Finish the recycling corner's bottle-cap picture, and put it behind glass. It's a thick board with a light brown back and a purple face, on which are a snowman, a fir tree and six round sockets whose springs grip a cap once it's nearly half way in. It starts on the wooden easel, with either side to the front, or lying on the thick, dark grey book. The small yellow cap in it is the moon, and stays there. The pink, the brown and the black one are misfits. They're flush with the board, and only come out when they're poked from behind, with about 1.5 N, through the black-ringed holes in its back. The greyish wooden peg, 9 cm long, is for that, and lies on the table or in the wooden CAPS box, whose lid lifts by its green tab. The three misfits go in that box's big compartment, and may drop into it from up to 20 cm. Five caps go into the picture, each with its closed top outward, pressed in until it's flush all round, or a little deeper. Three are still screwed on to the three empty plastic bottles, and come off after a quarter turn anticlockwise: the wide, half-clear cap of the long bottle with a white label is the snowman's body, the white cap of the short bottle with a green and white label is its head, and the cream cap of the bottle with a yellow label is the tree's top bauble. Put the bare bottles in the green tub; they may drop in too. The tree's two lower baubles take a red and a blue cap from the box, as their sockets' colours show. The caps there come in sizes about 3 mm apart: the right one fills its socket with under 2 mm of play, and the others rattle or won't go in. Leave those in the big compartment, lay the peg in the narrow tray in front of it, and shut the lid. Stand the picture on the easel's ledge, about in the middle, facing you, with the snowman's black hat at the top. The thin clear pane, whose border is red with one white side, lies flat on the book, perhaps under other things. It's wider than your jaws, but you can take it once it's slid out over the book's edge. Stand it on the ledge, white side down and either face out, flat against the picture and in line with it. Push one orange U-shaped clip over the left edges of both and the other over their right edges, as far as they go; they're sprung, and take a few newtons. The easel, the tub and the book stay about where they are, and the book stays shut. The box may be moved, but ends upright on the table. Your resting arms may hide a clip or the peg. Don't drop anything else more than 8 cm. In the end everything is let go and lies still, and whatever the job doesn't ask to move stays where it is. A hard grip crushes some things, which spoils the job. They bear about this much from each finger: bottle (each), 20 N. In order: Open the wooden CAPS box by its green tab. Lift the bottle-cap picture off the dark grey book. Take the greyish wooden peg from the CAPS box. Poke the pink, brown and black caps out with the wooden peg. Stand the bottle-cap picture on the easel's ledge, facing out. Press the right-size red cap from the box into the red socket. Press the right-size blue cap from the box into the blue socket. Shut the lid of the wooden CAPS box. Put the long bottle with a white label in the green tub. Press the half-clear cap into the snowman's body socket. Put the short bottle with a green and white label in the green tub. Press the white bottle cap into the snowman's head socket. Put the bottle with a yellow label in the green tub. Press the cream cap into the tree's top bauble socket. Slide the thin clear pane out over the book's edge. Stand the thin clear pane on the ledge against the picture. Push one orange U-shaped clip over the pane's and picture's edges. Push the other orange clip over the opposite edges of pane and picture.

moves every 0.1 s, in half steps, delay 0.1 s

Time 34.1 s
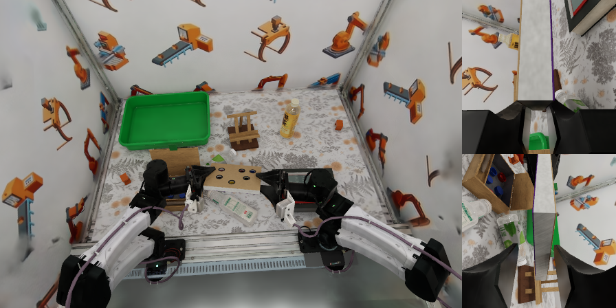C559 R519689337401508514499410544043 L485691350596514525498590455017

R496484506500502506500
R496482504500500506500
R496484506500500506500
R496484504500500506500
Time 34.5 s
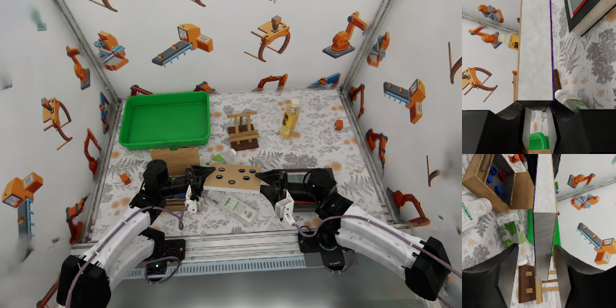C559 R519689338401508514499410544043 L485692350596514525498590455017

R498486504
R500488504
R500490502
R498494502
